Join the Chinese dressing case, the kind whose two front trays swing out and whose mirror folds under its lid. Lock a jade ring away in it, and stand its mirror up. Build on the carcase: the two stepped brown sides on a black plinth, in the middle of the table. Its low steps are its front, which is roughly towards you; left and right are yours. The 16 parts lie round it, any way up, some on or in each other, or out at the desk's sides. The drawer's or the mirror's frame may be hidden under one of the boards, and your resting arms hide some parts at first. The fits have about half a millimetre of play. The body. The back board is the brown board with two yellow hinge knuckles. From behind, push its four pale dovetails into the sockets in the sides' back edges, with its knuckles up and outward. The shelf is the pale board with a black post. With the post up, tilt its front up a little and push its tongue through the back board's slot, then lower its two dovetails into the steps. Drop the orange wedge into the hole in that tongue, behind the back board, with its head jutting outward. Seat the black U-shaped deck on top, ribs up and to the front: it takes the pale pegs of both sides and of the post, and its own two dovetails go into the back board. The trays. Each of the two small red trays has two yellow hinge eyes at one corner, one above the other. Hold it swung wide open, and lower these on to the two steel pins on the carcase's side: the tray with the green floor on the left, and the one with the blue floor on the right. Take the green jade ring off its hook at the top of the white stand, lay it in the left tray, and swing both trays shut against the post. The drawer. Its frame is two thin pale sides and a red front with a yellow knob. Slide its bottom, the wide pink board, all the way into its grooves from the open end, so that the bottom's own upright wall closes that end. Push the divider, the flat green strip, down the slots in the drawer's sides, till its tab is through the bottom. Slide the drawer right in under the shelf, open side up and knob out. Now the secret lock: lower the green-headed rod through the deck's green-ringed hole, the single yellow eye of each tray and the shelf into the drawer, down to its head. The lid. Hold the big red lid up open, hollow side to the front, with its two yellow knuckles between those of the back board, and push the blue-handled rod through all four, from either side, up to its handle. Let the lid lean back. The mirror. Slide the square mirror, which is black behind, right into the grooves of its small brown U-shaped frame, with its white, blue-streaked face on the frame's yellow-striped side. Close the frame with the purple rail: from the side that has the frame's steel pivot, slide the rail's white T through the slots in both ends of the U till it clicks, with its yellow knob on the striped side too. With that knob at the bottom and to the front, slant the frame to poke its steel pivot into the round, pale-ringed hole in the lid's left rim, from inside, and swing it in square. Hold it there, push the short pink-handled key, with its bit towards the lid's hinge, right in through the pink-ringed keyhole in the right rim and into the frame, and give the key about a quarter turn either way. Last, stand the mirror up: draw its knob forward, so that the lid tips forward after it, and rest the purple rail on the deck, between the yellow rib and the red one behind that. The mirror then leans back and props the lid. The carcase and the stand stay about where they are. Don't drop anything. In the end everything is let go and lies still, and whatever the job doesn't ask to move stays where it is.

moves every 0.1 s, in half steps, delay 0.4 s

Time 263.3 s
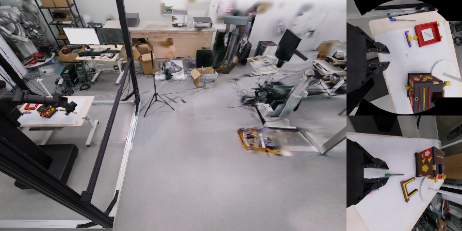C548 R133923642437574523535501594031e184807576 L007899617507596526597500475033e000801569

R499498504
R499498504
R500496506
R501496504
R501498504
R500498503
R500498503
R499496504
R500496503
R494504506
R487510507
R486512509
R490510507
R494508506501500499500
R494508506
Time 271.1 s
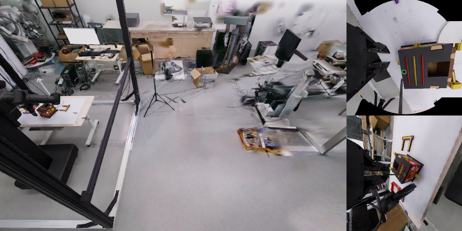C548 R062872634468573560408491462014e169817596 L044910622527596492588472462033e000827592

R490502501506492494490
R494500503
hold
hold
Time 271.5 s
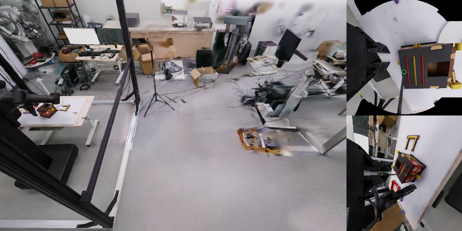C548 R059872634467571562411500454014e167817598 L044910622527596492588472462033e000827592

hold
R500506500
R501512499
R500516497
R501518496
R500512497
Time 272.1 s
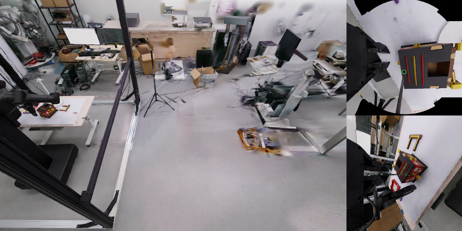C548 R059872635467571563412501453014e166818599 L044910622527596492588472462033e000827592

R500506497
hold
hold
hold
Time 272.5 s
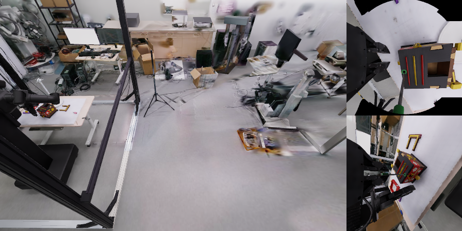C548 R059875635467571563412501453014e166818598 L044910622527596492588472462033e000827592

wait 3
R500506500
R500512500
R500514497
R500514497
R500514497
R501516499
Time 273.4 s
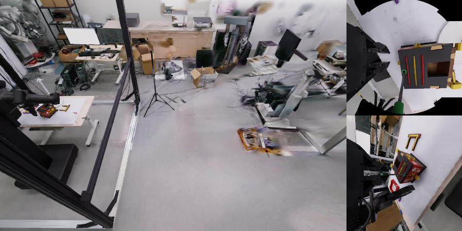C548 R059876635467571563412501453014e166819598 L044910622527596492588472462033e000827592

R501512499
R501506499
hold
hold
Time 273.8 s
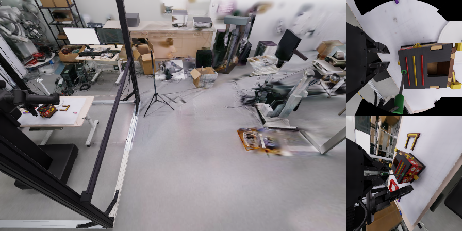C548 R059878634467571563412500453014e166819597 L044910622527596492588472462033e000827592

R501512499
R500524500
R501530499
R501530499
R500530500
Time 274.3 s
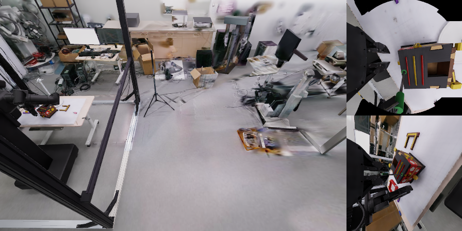C548 R059880634467571563412500453014e165820597 L044910622527596492588472462033e000827592

R500530500
R501528499
R501528499
R500528500
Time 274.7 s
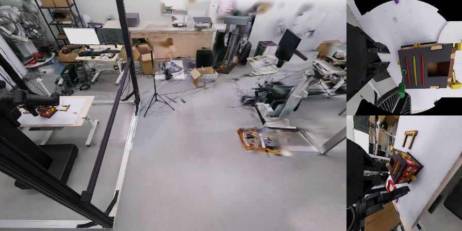C548 R059886635467571563412500453014e165822595 L044910622527596492588472462033e000827592

R500524500
R500518500
R500516500
R500516500
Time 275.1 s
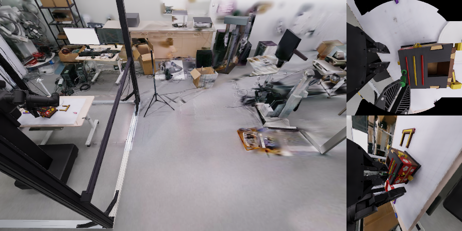C548 R058892635467571563412500453014e164823594 L044910622527596492588472462033e000827592

R500510500
R501510499
R501512499
R500510500
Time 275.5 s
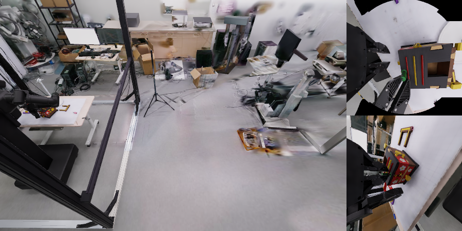C548 R058895635467571563412500453014e163824594 L044910622527596492588472462033e000827592

R500506500
hold
hold
hold
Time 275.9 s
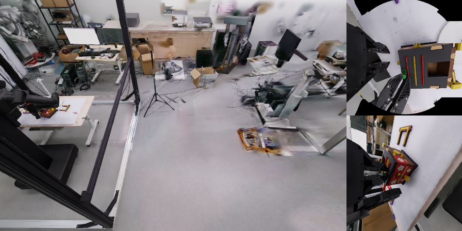C548 R058896635467571563412500453014e163825594 L044910622527596492588472462033e000827592

R500502500499500499514
R500502500499500499506
hold
R503502503
R503502503
R503500503
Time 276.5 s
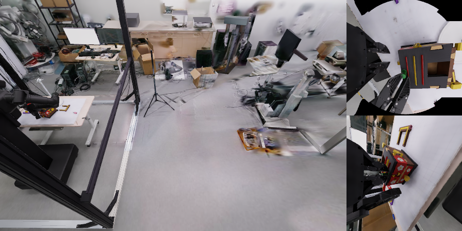C548 R058897634467571562412500453020e163825593 L044910622527596492588472462033e000827592

R503500503
R503502503
R503502503
R503500503
R503500503
R503502503
R503502503
R503500503
R503500503
R503502503
R503502503
R503500503
R503500503
R508488491 L476500518503494503508
R516476482 L452500537506490506508
R513470476 L437500547507488507506
R507482484 L439500547506488506510
R501494493 L438502545506488506508
L437502547506490506506
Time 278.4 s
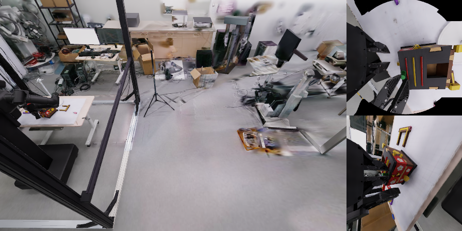C548 R060895633468571562411501453020e164824593 L040910625525597494590474464038e000826592

L438500545506490506510
L437500547507488507509
L436500544507488507507
L438500545506488506511
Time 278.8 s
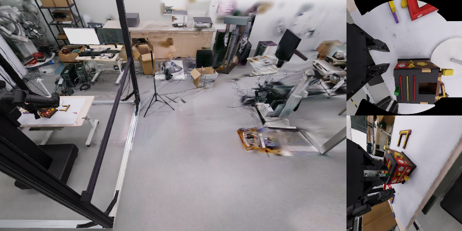C548 R061893631468571562412501453020e166823592 L028911634522597500593479470047e000822591

L437500547506488506509
L437500547507488507506
L439504547507488507510e494498494
L442508550507488504508e500502497
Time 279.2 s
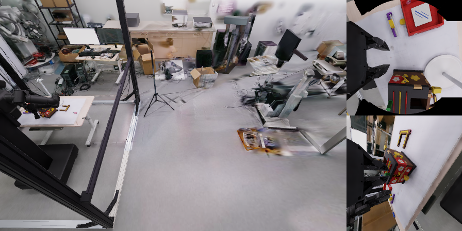C548 R061893630468571562412501453020e166823592 L017911643518598505596483477057e000819591

L448510544506488503507
L452514545506488506510
L453516552507488507509
L459514552509488506507
